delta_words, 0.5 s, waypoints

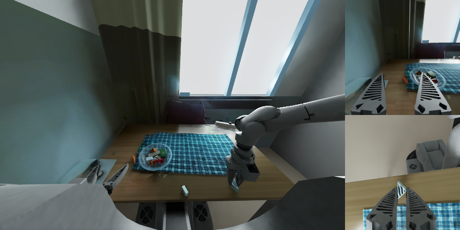R 325 546 292, 6 99 -9, -99 7 12, 28. L -274 421 294, -2 24 97, 100 0 3, 118. Base. Camera 586, 0 45 89, 100 -1 0

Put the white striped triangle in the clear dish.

R left 1 up 33 away 2 tipaway 0 close 5 L right 0 B500500500
